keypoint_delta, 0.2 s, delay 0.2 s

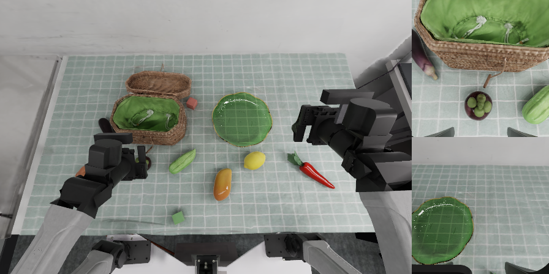R 294 519 207, -1 66 75, 100 -1 2, 74. L -240 637 114, 1 83 55, 100 -2 0, 74. Camera 755, 0 94 33, 100 0 0

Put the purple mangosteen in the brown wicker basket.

L500524500496510489496507488
